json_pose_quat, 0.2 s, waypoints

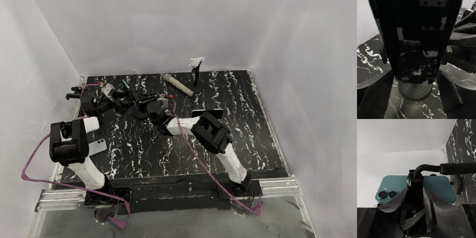R 433 167 200, 91 40 -2, -4 5 -100, 26. L 442 218 167, 59 -81 -5, -81 -59 2, 71. Camera -173 -9 928, 53 -3 -85, -5 -100 0
{"right": {"position": [0.433, 0.167, 0.200], "rotation": [0.600, -0.584, 0.409, -0.363], "gripper": 0.026}, "left": {"position": [0.442, 0.218, 0.167], "rotation": [0.319, 0.651, -0.323, 0.609], "gripper": 0.071}}

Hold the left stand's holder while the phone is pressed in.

{"right": {"gripper": 0.042}, "left": {"position": [0.439, 0.217, 0.167], "rotation": [0.309, 0.656, -0.312, 0.614], "gripper": 0.030}}
